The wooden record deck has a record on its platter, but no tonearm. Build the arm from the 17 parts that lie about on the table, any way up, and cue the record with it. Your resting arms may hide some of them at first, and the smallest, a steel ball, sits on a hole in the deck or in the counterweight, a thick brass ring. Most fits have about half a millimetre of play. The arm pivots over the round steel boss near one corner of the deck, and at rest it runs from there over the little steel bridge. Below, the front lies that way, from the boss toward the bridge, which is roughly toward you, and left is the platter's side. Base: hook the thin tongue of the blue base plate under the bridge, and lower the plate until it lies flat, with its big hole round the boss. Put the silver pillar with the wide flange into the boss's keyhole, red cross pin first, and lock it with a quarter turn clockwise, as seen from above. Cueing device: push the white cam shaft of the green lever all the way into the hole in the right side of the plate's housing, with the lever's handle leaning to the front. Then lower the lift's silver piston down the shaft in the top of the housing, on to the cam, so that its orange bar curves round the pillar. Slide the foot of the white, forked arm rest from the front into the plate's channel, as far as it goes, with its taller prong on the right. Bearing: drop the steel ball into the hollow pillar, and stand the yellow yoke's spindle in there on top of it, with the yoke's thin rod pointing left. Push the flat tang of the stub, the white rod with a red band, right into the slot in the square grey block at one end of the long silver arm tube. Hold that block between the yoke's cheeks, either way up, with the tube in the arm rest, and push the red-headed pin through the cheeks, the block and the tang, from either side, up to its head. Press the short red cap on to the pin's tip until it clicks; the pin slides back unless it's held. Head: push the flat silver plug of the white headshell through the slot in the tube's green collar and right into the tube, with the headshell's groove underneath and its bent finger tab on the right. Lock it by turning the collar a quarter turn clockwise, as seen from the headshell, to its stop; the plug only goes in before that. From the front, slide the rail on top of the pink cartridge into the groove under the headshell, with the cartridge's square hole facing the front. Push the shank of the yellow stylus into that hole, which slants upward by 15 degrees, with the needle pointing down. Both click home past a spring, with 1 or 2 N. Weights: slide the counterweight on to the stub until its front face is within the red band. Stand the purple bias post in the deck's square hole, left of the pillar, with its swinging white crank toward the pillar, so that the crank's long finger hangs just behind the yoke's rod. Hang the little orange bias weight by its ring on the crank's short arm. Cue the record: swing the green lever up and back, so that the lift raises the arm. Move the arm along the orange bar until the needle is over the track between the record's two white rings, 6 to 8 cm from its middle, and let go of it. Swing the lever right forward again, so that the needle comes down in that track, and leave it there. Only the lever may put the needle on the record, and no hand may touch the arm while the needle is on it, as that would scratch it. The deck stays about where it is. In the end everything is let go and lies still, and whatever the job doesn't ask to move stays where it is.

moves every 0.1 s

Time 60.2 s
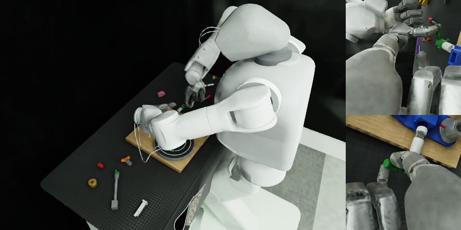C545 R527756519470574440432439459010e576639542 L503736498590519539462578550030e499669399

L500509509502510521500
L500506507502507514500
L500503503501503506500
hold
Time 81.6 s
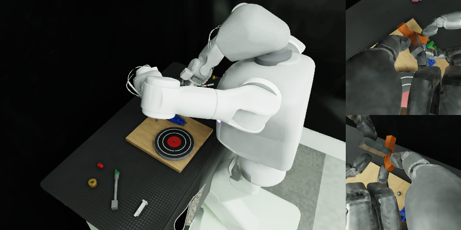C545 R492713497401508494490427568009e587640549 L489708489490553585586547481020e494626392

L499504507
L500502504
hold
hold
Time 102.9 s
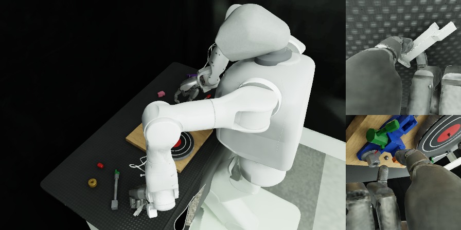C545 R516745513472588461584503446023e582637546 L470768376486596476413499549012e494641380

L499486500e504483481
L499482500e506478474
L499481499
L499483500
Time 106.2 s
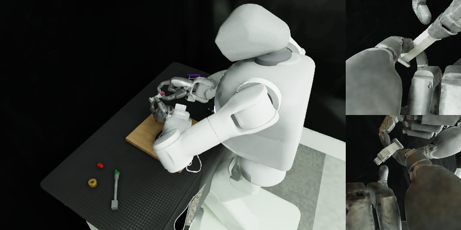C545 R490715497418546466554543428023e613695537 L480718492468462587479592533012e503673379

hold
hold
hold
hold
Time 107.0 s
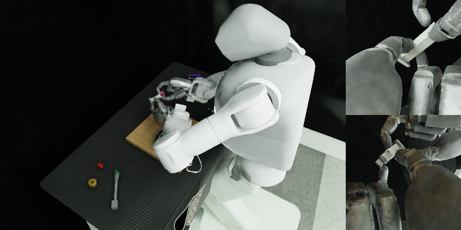C545 R488716496418546466555544429023e612696535 L480718492468462587479592533012e503673379

R488505496
R490504497e496510489
R492503496e498511487
R494505495
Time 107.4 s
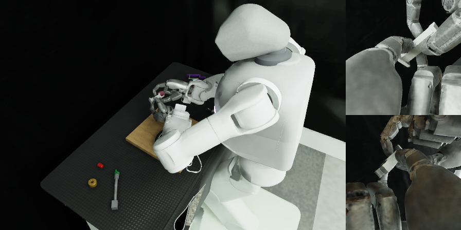C545 R484718495419546465555544429023e609699531 L480718492468462587479592533012e503673379

R496502498
hold
hold
hold
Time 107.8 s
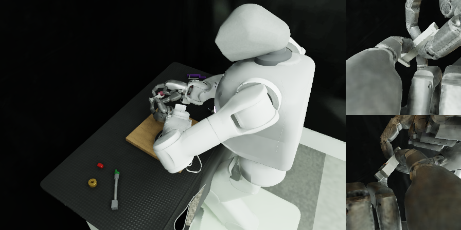C545 R483718495419546465555544429023e609700531 L480718492468462587479592533012e503673379

R500500500500499500476
R500500500500499500476
R500500500500500500492
R500500500500500500492
R500500501500500500492
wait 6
L500500500500500500519
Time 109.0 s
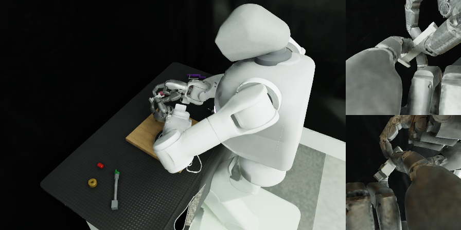C545 R483718494419546464556544429011e608700531 L480718492468462587480592533012e503673379

L500500500500500500519
L500500500500500500511
hold
hold
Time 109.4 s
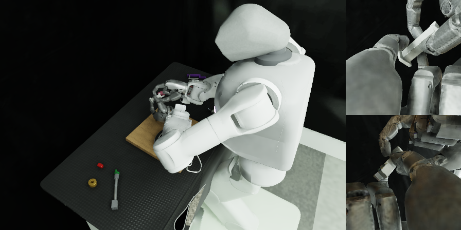C545 R483718495419546465556544429011e609700531 L480718492468462587479592533024e503673378

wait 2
L503503493
L506506487
L507509483
L507509481e513510480
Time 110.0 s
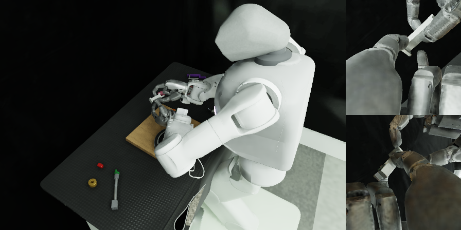C545 R483718495419546465556544429011e609700531 L482720486468462587479592533024e504674374

L504505488e510508486
L501503496
hold
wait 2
R496494504503494500492
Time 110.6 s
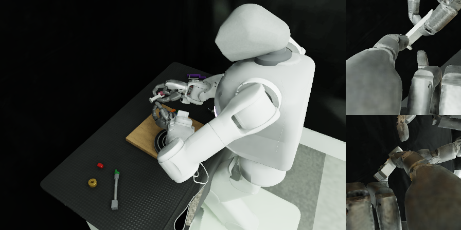C545 R483718495420547463557544431011e608699532 L483721484468462587480592533024e507676371

R492488508506487501492
R495488512512480502492
R499491512517475503492
R504496511521473503492
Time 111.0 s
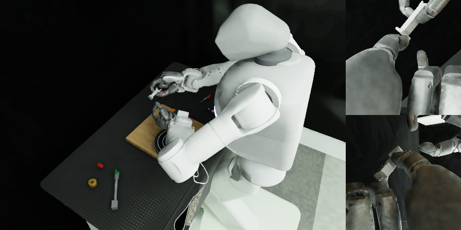C545 R482714499432554449573557463011e606691539 L483721484468462587480592533024e507676371

R509500508524472502492
R515507505527474501492
R519512502529476502492
R524519499530478501492
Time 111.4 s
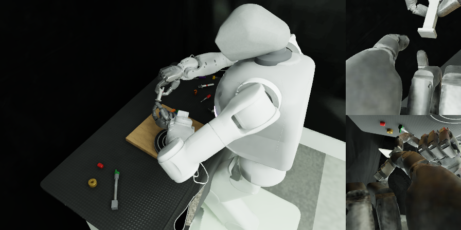C545 R489718500451574454576562520011e602682544 L483721484468462587480592533024e507676371

R528523497531480501492
R533529495533483501492e503471516
R537533493534485500492e504469516
R540535492534488501492
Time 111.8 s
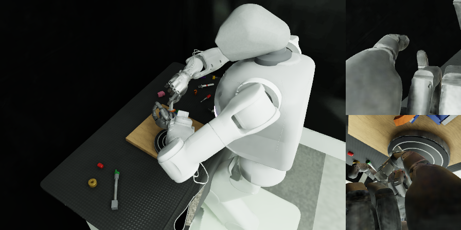C545 R504732497460590483565541564011e601670549 L483721484468462587480592533024e507676371

R542539488534490501492
R546542490536492501492e422392481
R554549496539493501492e417410463
R549545508535496502492e432438460
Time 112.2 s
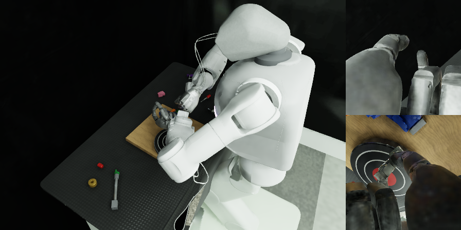C545 R519747488460591513558514580011e582646546 L483721484468462587480592533024e507676371

R537533513527497502492e453469465
R505514506509498501492
R490508507
R493504506e490495490
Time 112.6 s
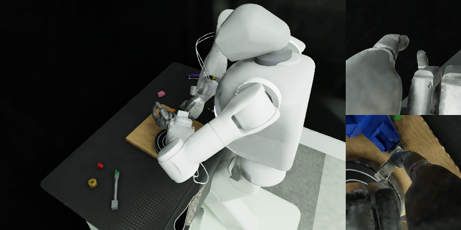C545 R522754492458587526556502583011e571640538 L483721484468462587480592533024e507676371

Re491493491
hold
hold
hold
L502503500498504507494
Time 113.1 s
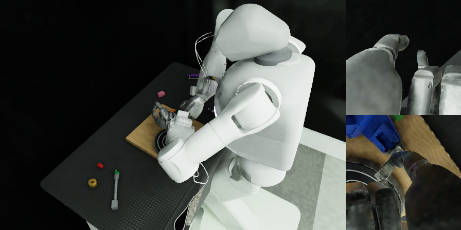C545 R522754492458587526556502583011e569639536 L483722484470462587478592532024e507676371

L504506500496509513494
L507510500493514520500
L508512500491517527500e502503498
L509513501489518530500e503504498
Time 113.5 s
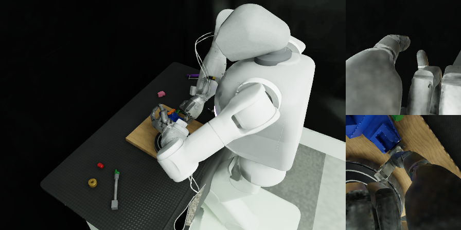C545 R522754493458587526556502583011e569639536 L486726484503468595453583530021e506675372

L510516499488518532500
L509515500488517533500
L509514501488516533500
L509513501488516534500e497497503
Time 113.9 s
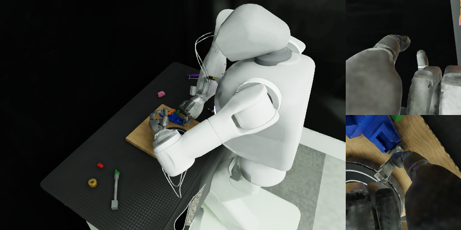C545 R522754493458587526556502583011e569639536 L490732484538497592425557533021e503672375

L509513500488516534500e498497502
L508516498489514534500
L508515500490514535500
L509514501491514535500
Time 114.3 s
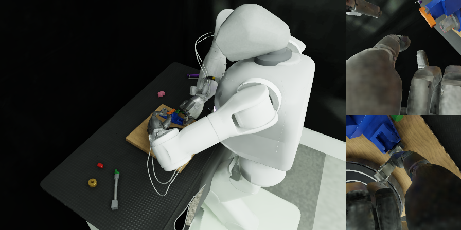C545 R522754493458587526556502583011e569639536 L494739484548536580413518545021e501669378

L509513501492514536500
L509514501494514536500e494493512
L509514501495514536500e495494514
L509514500496513532500
